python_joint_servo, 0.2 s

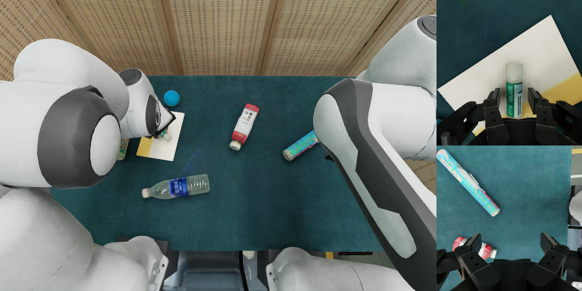R joints 0 -41 -1 -154 0 112 45, 327 -257 319, -1 2 -100, -100 4 1, 85. L joints -15 18 13 -145 -15 162 94, 454 251 31, 0 -1 -100, -79 61 0, 41. Camera 83 -9 856, 37 4 -93, 7 -100 -1
right.servo_j([-0.007, -0.721, -0.019, -2.680, 0.006, 1.954, 0.792])
right.gripper.move(0.085)
left.servo_j([-0.259, 0.319, 0.229, -2.524, -0.259, 2.819, 1.638])
left.gripper.move(0.041)

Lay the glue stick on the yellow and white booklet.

left.servo_j([-0.290, 0.262, 0.267, -2.544, -0.208, 2.792, 1.605])
left.gripper.move(0.082)
